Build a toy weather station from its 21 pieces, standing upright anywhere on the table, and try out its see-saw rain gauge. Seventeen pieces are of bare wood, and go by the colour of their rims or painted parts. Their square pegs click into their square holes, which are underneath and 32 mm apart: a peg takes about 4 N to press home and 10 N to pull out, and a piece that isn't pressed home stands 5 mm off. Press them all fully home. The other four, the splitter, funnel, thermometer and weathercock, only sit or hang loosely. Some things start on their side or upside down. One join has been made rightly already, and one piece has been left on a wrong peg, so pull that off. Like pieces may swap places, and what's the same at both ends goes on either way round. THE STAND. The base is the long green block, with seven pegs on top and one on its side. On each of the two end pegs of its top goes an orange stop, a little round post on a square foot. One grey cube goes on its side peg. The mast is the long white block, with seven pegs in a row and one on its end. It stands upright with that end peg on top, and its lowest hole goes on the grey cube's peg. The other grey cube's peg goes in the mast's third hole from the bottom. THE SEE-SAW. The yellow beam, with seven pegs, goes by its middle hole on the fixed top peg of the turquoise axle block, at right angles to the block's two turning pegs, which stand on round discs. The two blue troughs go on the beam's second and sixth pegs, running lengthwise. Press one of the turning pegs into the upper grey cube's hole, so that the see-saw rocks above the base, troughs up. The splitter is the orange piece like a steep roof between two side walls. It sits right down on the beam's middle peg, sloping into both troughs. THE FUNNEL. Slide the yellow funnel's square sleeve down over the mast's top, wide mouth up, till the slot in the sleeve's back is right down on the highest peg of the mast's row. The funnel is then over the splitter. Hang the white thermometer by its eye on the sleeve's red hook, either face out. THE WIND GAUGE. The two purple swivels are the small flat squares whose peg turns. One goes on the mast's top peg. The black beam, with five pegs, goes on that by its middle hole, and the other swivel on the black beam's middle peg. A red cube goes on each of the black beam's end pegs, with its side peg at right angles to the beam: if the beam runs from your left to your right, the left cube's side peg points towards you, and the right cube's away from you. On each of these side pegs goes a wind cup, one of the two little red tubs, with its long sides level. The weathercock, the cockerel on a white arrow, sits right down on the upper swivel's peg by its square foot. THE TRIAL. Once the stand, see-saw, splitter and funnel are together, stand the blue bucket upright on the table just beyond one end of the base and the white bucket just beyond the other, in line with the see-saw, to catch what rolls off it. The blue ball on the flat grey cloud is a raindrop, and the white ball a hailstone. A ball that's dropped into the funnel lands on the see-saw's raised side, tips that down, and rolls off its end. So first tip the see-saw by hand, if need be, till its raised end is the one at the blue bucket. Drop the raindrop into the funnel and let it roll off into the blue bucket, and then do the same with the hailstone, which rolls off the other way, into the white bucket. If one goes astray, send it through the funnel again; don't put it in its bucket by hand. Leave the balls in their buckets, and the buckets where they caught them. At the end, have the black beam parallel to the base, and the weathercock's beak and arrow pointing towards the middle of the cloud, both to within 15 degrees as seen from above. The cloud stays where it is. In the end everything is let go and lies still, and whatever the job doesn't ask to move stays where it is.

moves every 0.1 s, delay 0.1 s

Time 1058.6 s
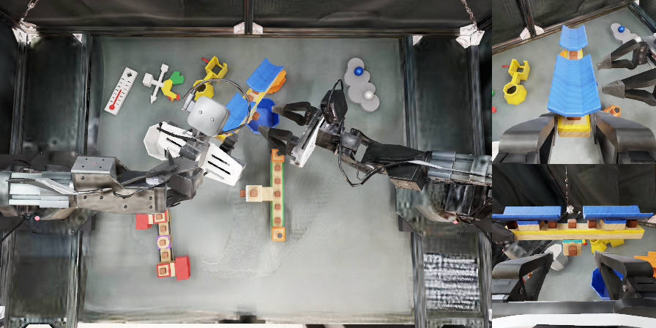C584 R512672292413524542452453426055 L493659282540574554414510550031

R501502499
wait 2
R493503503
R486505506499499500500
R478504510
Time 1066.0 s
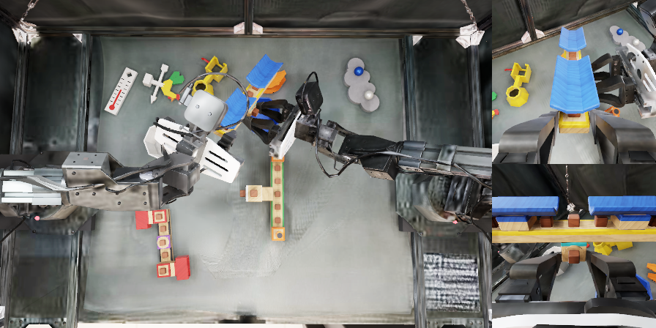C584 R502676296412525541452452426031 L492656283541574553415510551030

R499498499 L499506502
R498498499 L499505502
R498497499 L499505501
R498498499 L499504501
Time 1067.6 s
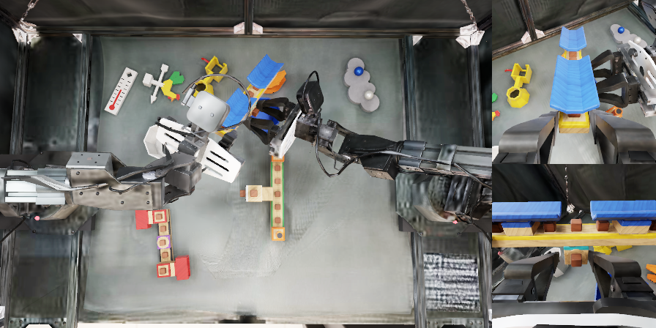C584 R502675296412523541453452426046 L492658283539575554415508552030

R502505501 L500495500
R503506502 L501495500
R502505502 L500496500
R502504502 L500496500
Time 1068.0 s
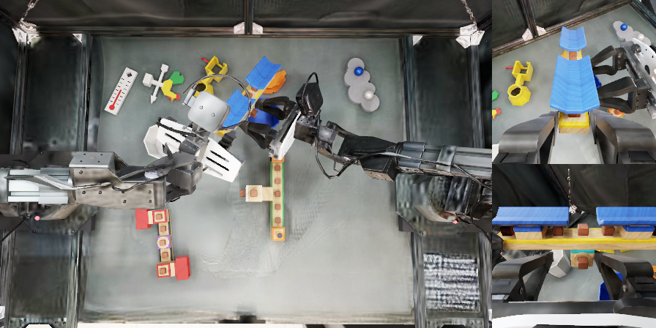C584 R501675295412523540453452426055 L492659283539575553415507552030

R506503500 L500496500
R510501498 L500496500
R512500497 L501496500
R511501497 L501496500
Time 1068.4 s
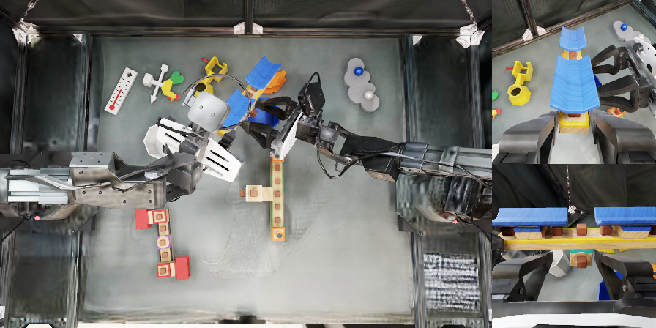C584 R502674295412523541453451426055 L492659283539575553415507552030

R507503497 L501497500
R505504498 L501497500
R504505498 L501497500
R504506498
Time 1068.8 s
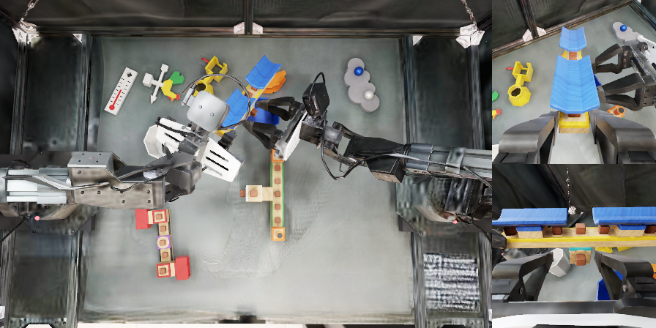C584 R504673295412523541453451427055 L492658284539575554415507552030

R503505498
R503505498
R503504498
R502502498
hold
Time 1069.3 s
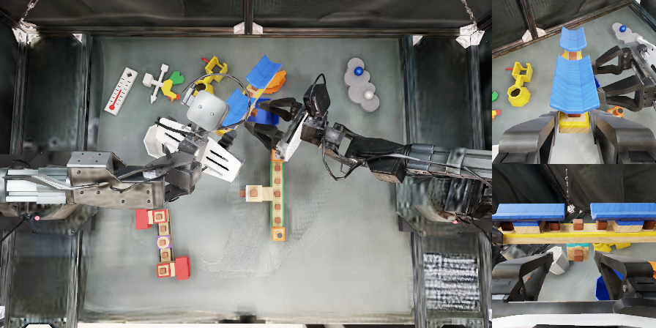C584 R505675295412524541452452427055 L492658284539575554415508552030

hold
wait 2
R495502506501501502500
R490505511501501504500
R487506512500501504500
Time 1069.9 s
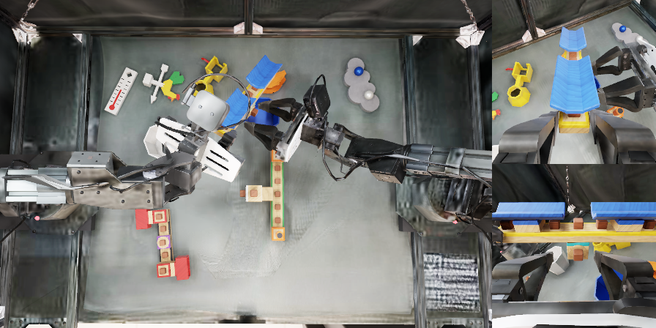C584 R504675295412523541453452426055 L492658284539575554415508552030

R486502514500502504500
R489499513500502503500
R492499511
R495498508499501501463
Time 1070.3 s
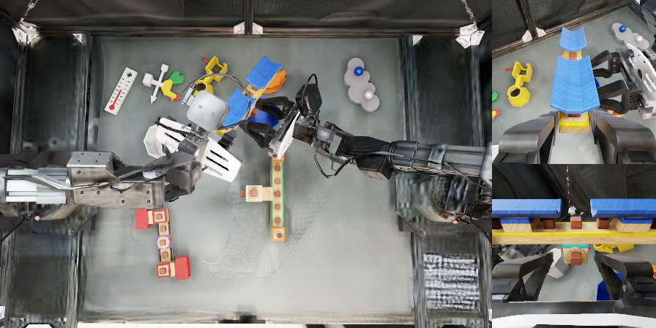C584 R501677296411521541454451426055 L492658284539575554415508552030

R496497507500501502463
R498498507499502502476
R497497506500501502488
R497497505500501502488
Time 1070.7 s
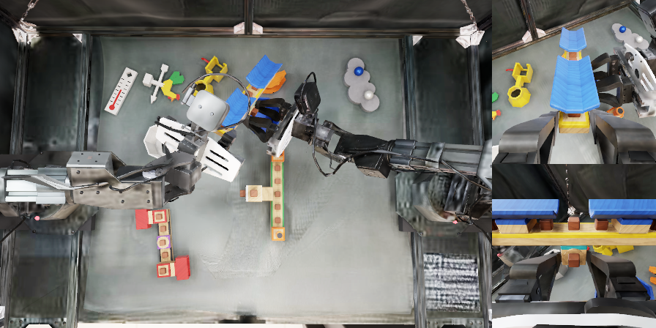C584 R500678297411521542454451426031 L492658284539575554415508552030

R497497505499501501488
R498497505
R498497504
R499497503
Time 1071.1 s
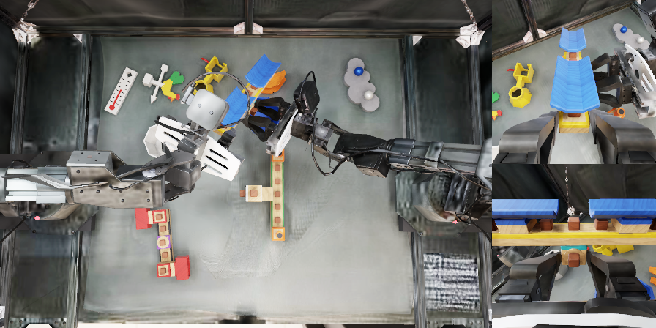C584 R500678298412521542454451426031 L492658284539575554415507551030

R499497502
R499498501 L501502497
R499498501 L501502497
R499498501 L501501498
R499497501 L501501498
R500498501 L501501497
L501502497
L501501497
L501501497
L501501498
L501501498
L501501498
L501501498499500500525
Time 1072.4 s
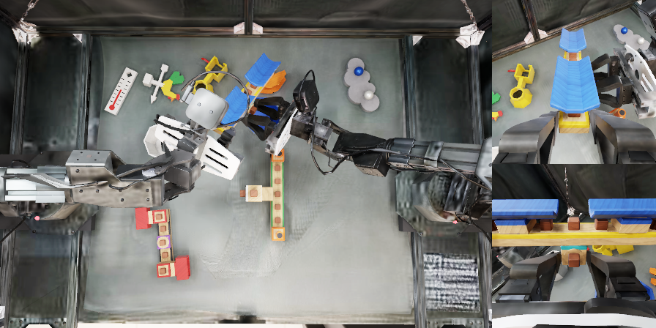C584 R500677298412521542453451426031 L492657285539574554414507551030

L501501498499500500525
L500501499500500500518
R501503498 L497500506
R501504498 L497500507
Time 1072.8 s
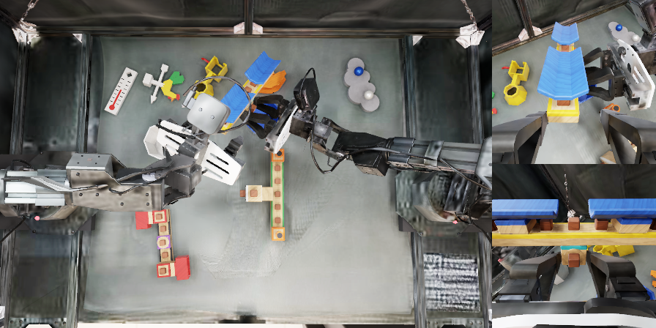C584 R499676299412520543454449427031 L493658282541575552415509552054

R501503497 L497500506
R501502497 L497501505
R501503497 L497489502500499499500
R501503498 L496479498500499497500
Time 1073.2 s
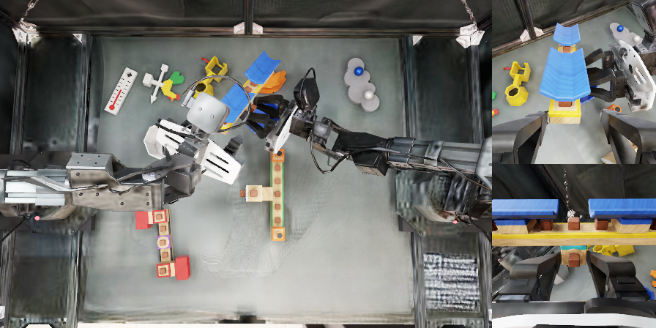C584 R499676299412520543454449427031 L492657283540575553415508552055

R501503498 L493477492
R501502498 L490479486500500499500
R501502498 L490485484
L491489485500501501500
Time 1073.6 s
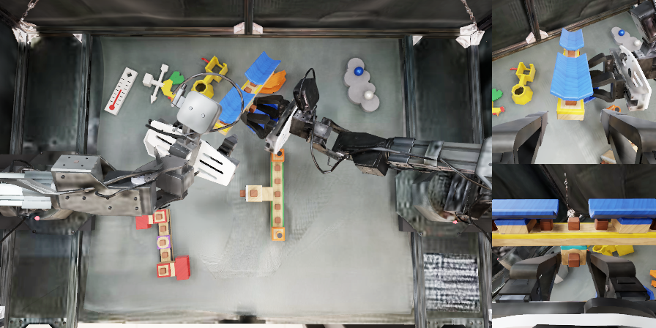C584 R500677299412520542453450427031 L490652281539574554414509550055

L495492491
L497494495
L499495497
L499495497
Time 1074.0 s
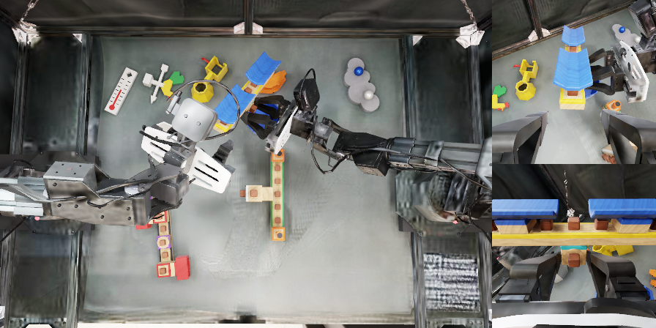C584 R500677299412520542453450427031 L488651279538575554414507550055

L500496497
L500495497
L500496497
L500498497
hold
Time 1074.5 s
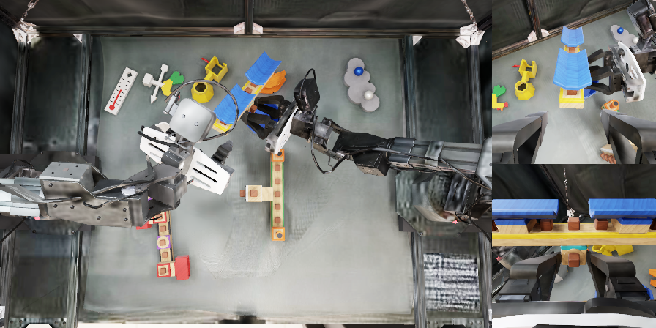C584 R500677299412520542453450427031 L488650278539575554414508551055

hold
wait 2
R506498496
R513496492500499499490
R521494487499498497490
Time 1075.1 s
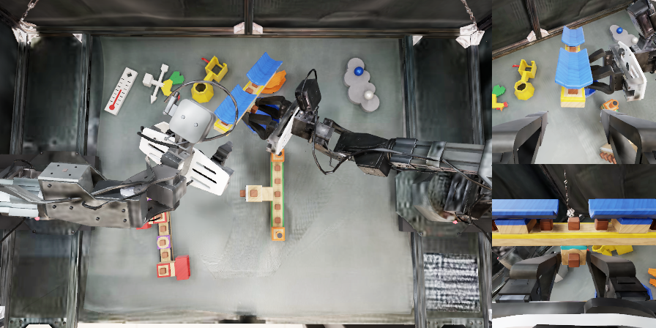C584 R501676298412520542453450427031 L488650278539575554414508551055

R526494484499497495490
R531494478500496493490
R535496473500495492490
R542499464501493491490
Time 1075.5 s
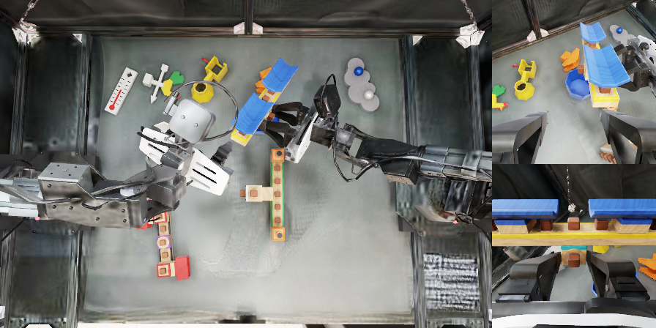C584 R511673292411525539454452425031 L488650278539575554414508551055

R547502459503491489490
R547508454507488490490
R546515451509486490490
R537524452513484493490
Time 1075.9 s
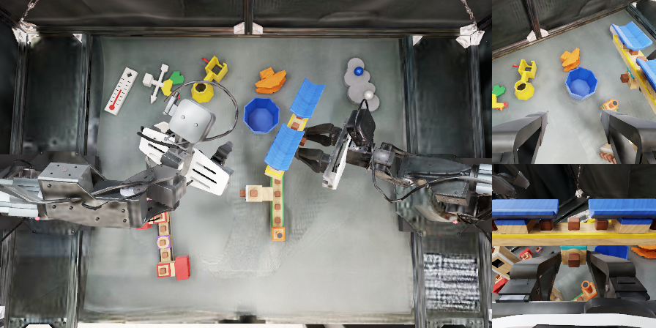C584 R527671277410532530459463417031 L488650278539575554414508551055

R529530454515482495490
R518534462516483499490
R511535467516483501490
R504533475514486502490
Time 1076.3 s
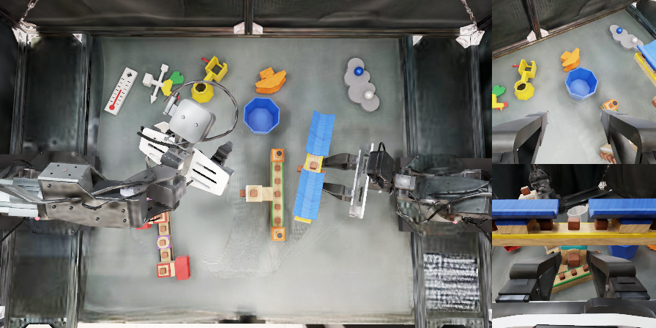C584 R536679261406529516477481404031 L488650278539575554414508551055

R501529480512488502490
R499526484510490502490
R499524487508492502490
R499521490506494501490
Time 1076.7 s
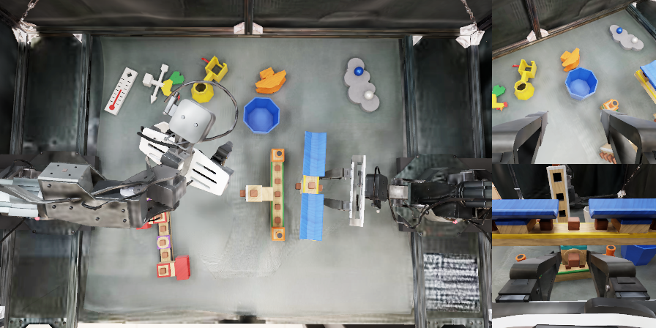C584 R535687255403522507492495400031 L488650278539575554414508551055

R498520492504495500490
R499518495503496499490
R499514497502497500490
R499509500 L497512500500500504500
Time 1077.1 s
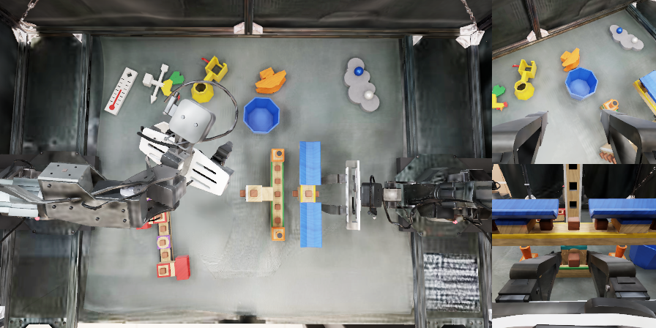C584 R535692251402520501499501400031 L488650278539575554414508551055

R499507503 L493524501500500508500
R499505504 L489535501500502511500
R500505504 L486541501500503512500
R500505503 L486546498499507512500
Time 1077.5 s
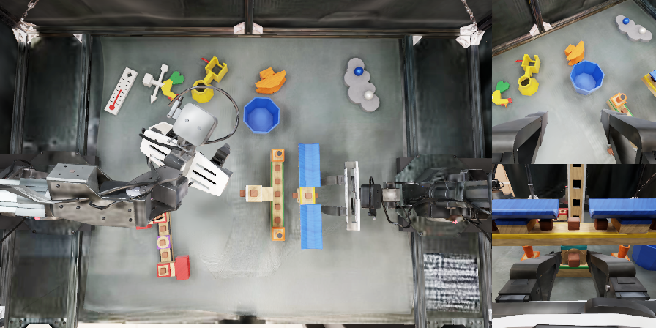C584 R535692251402519500500501400031 L486656278535577553415503552055

R500505503 L486551495498510512500
R499504503 L489562487496518512500
R499502503 L491571480494524512500
L496569472492528507500
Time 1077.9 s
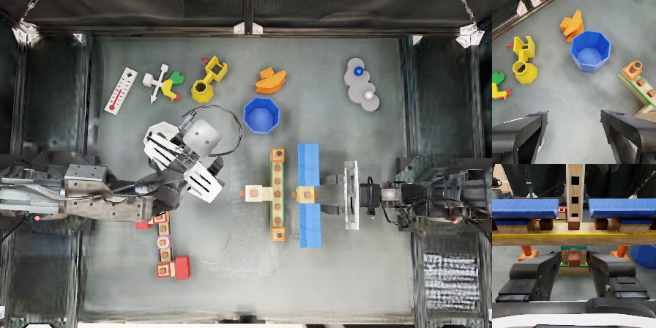C584 R534693251402520501499501400031 L482673274534583545426494566055

L500564468491530503500
L505552466491530496500
L508543466492529492500
L512529468495527486500
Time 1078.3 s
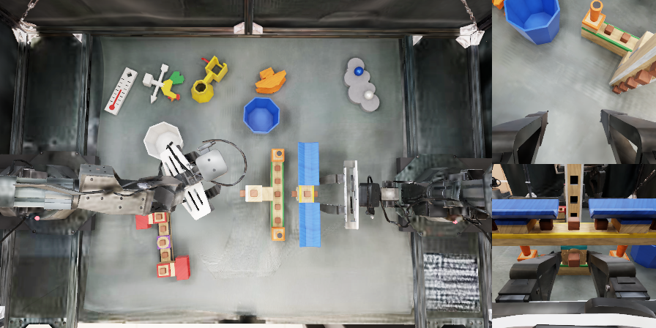C584 R534694252402520501499501400031 L483692262547586521457501590055

L514520471497525482500
L514509478500521480500
L513501485500520481500
L506502492501513487500
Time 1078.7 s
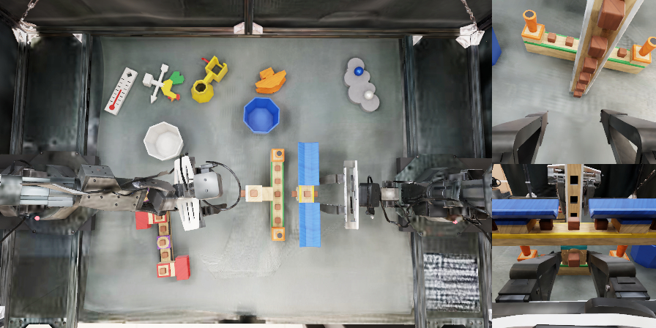C584 R534694252402520501499501400031 L490695252569573501488511599055

L501505498503503493500
L502502501504499491500
L505497501504499487500
L505494502504499485500
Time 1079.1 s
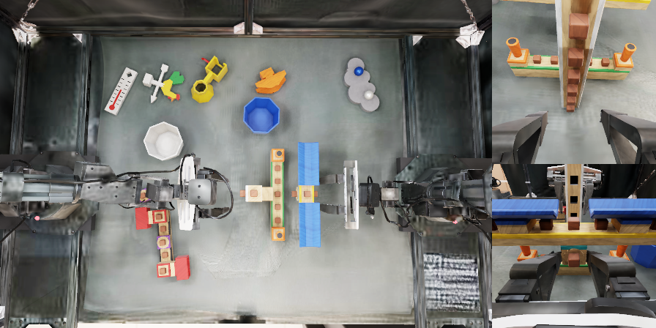C584 R534694252402520501499501400031 L492694251577564496501506600055

L504494505504500486500
L505502504503500492500
L507509503502500497500
L504510502
